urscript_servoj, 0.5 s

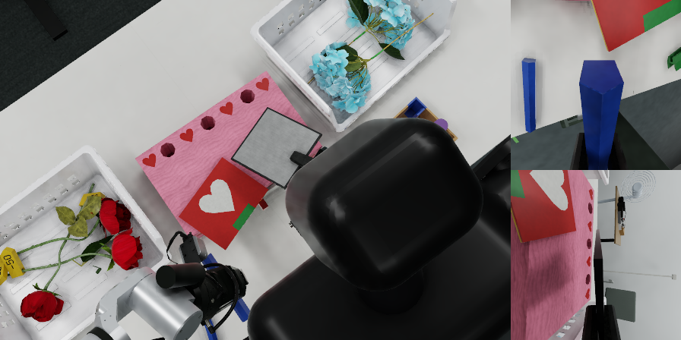R joints -10 -46 69 -118 -105 -54 102, 252 -92 196, 88 34 -33, 33 6 94, 5. L joints -57 77 -86 -130 61 41 24, 134 163 159, -16 -35 -92, -8 -93 37, 17. Camera 104 121 1354, 15 -11 -98, -60 -80 0
servoj([-0.1815, -0.8028, 1.1971, -2.0575, -1.8329, -0.9427, 1.7884]) # right
rq_move(241) # right
servoj([-0.9955, 1.3436, -1.5079, -2.2691, 1.0597, 0.7138, 0.4205]) # left
rq_move(208) # left

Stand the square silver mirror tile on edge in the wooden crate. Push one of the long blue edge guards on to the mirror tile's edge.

servoj([-0.2462, -0.7789, 1.1842, -2.1335, -1.8023, -0.9105, 1.7933]) # right
rq_move(255) # right
servoj([-0.9945, 1.5823, -1.4303, -2.2628, 1.7810, 0.3440, 1.0507]) # left
rq_move(255) # left
